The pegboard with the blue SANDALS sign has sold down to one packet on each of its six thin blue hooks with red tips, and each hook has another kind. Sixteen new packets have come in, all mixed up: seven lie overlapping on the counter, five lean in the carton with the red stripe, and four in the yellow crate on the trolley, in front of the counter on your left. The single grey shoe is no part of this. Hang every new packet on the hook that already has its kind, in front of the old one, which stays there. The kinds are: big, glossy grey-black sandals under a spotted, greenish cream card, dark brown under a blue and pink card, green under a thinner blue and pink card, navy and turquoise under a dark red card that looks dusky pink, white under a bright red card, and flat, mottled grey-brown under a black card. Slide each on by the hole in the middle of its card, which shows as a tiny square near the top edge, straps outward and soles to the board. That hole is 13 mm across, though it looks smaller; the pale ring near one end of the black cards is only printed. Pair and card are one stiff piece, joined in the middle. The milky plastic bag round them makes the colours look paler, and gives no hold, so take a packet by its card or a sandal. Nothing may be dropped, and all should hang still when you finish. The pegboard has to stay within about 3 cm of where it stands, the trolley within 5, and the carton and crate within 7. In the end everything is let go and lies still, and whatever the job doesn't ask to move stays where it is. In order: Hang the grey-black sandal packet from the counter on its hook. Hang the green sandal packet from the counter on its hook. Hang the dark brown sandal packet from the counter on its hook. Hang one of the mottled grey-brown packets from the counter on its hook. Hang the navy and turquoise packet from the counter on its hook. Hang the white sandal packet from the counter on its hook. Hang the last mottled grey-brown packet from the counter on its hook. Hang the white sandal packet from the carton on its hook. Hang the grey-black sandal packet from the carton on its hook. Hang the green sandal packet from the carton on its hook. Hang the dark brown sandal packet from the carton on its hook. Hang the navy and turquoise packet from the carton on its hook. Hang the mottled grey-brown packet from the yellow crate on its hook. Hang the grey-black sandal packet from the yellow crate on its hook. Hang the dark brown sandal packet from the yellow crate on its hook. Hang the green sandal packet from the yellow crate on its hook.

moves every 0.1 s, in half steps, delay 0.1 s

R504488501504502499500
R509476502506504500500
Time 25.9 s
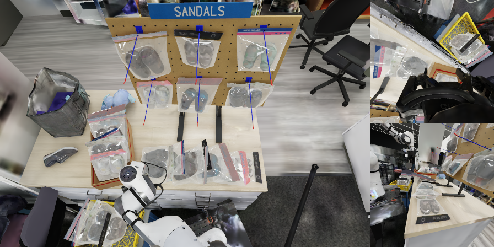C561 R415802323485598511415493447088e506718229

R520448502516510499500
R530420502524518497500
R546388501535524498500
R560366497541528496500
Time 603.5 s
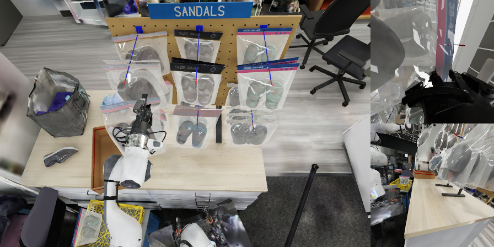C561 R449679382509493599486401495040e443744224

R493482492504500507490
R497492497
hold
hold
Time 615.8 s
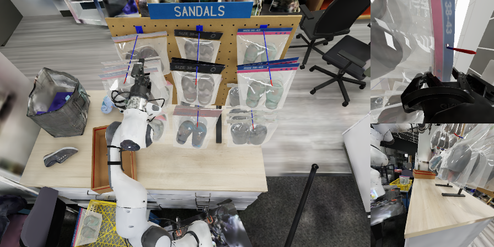C561 R449662410507492599488401492064e449736256

R499522392
R498530390499502502500
R499532394
R496542395499498502500
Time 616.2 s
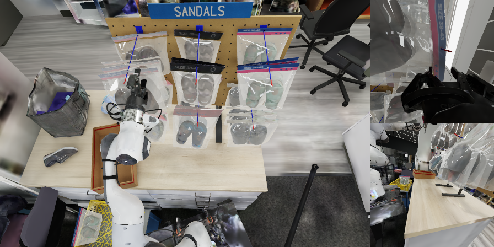C561 R446663397505493600488401494064e447736243

R492552396498496501500
R493554406498496501500
R489560407500494500500
R488562410500492500500
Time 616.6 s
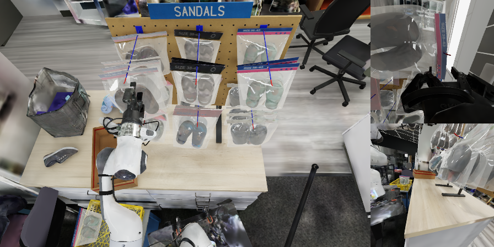C561 R441669386501496600487401496064e447738230

R489560414500492500500
R489564414500490500493
R489564414500488500493
R489564416502488499500
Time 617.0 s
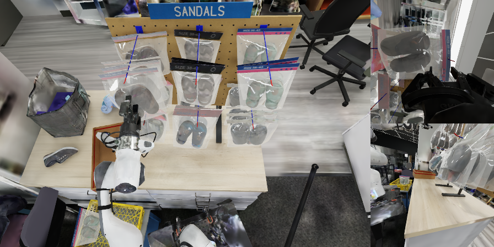C561 R435678377493499600485401498059e450740219

R490566417499488498500
R489568420499488496500
R489568422499486496500
R489570422499486496500e566512420
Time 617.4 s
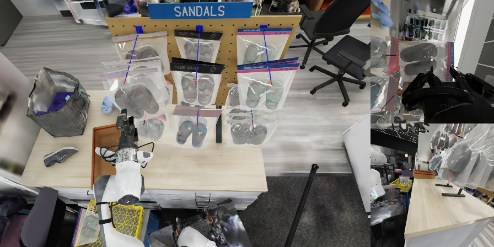C561 R428689369484502599482402499056e456741208

R488572424497484497500
R488572426497484497500
R502550445499488498500
R502550449497488497500
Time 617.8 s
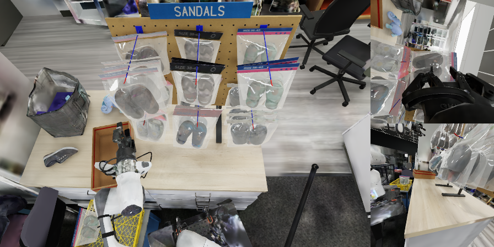C561 R421699360475506597477403500056e464741200

R498554451497486497500
R488562447494482495500
R496548457496486499500
R493552456496484499500
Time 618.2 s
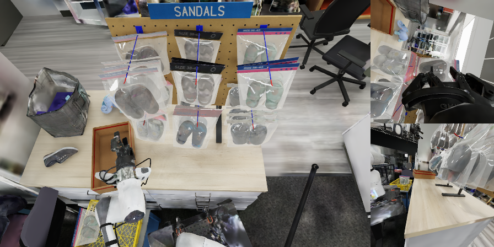C561 R416708354468511594472404501056e472741195

R492556459493482498500
R485566457493478496500
R493550464493484498500
R490554466491482498500
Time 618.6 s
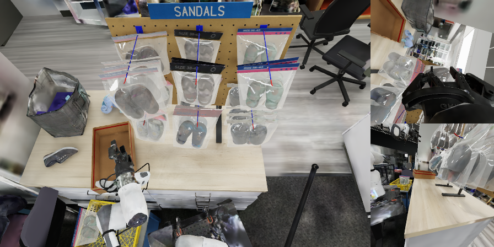C561 R410718347458517589467406503056e481739193

R486558467491480498500
R478568463489476497500
R487552470492482500500
R486554473490480501500
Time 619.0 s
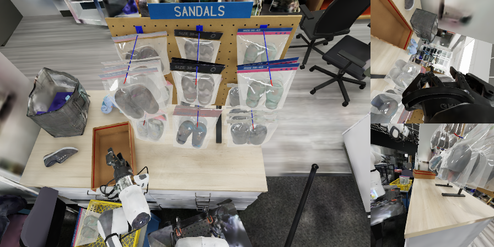C561 R405726343450523583463407503056e488736194

R482558474487480500500
R475568472485476500500
R485550479488482502500
R484554480488480502500
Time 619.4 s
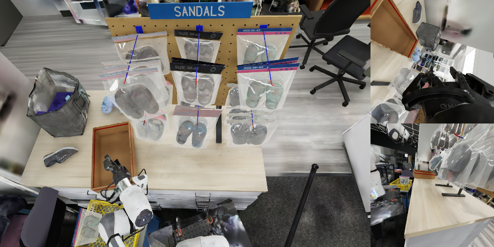C561 R399735338441529575460408505056e496732198

R480558481486480502500
R472566477484478503500
R466572477482476503500
R462574478480476504500
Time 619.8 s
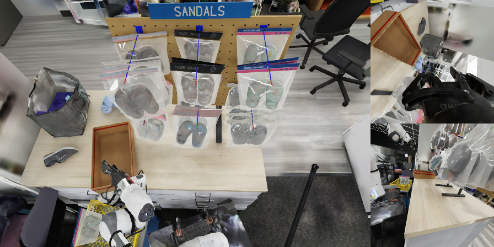C561 R392744334433536565458409506056e503727206

R461574480481476506500
R457574484479476506500
R454572485479478506500
R450570486477478507500
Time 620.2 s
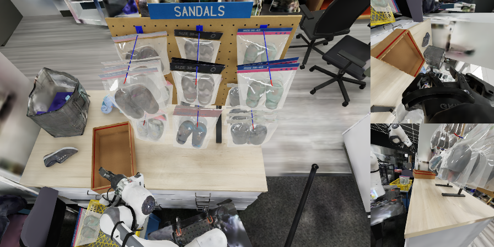C561 R384756330425541551457410509056e507722217

R464548492483486507500
R464546490481486508500
R460548485481486508500
R454556478478484509500
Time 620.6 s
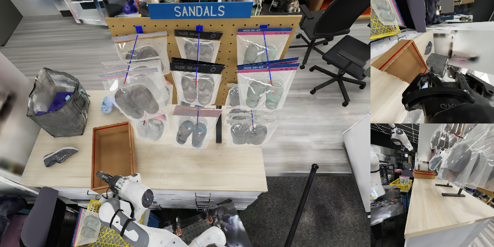C561 R377766327420545539457411513056e506719227

R466544485481488508500
R464548486481490506500
R462550484481490506500
R456558478479490506500
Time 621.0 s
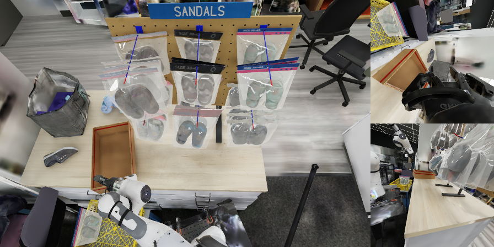C561 R370775323416547528457412518056e502717233

R466546483483494505500
R464550484483494505500
R461552480483494505500
R455560474480494504500
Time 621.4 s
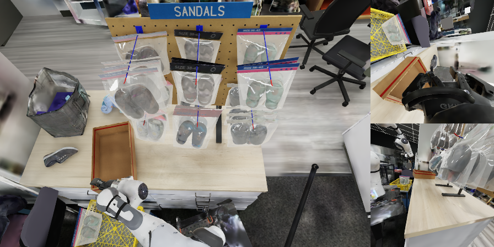C561 R363783319414548519456413522056e497716239

R465548481484498503500
R463552480486498502500
R461554476486498502500
R456562471484498503500
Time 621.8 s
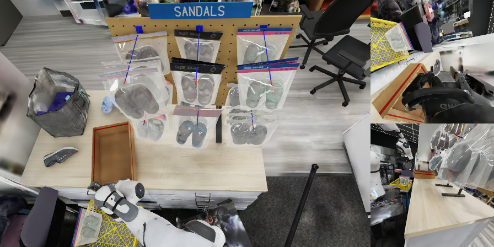C561 R356792315414549512455415527056e492717245

R466550479486498502500
R463554480488500502500
R461556480488500502500
R455564474487500500500
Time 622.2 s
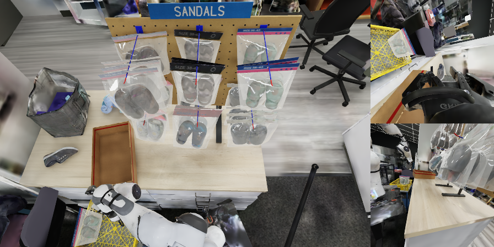C561 R350801311413549506455416531056e486718251

R465554479489500499500
R463558482491500498500
R462560484494502500500
R457568482494502500500
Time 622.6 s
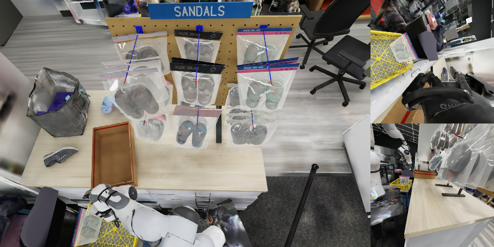C561 R343810306413549501454418534056e479720257

R466558485496502499500
R465564488
R463566488498504499500
R458574485499502498500
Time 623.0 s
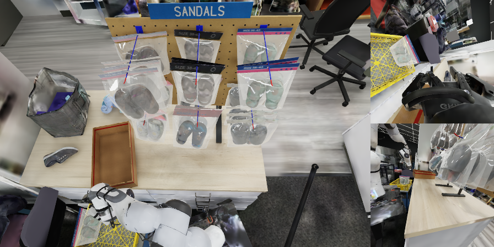C561 R337819302412548497454418535056e472723264

R468562491e449528519
R467568493501502498500e447532518
R465570496504504499500
R460574493505502503500
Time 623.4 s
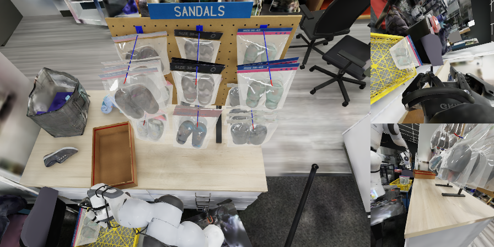C561 R330829299413548496453418534056e465728269

R468562497
R467568502507502502500
R466570504509502503500
R461576503512502505500
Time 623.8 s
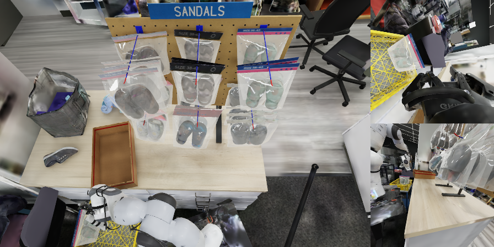C561 R324839297412546496455417531056e457734272

R471564502509502503500
R472570504514502504500
R471572507516502506500
R467580508519500507500
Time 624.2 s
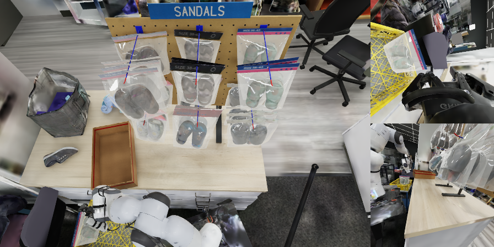C561 R319849295410543497457413526056e450741274

R475566507516500504500
R476572509518500505500
R476574511523502506500
R474576512525502507500
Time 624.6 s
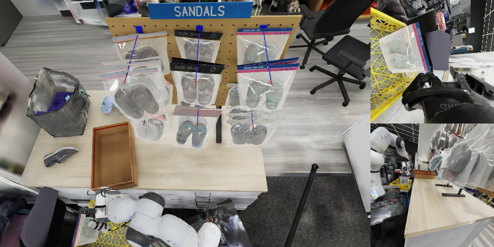C561 R314860295408540498461410518056e443749276

R482566510521502506500
R484560509520500504500
R489550512518502505500
R491542513518502503500
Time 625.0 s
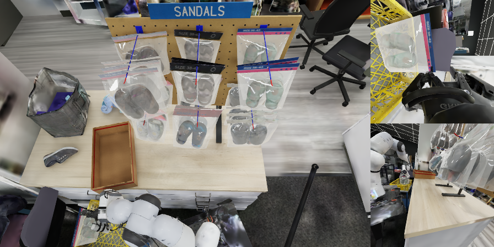C561 R310872295406535501465407507056e436758276

R493534512515502502500
R497528511513502500500
R497520511511502501500
R499516511509504502500
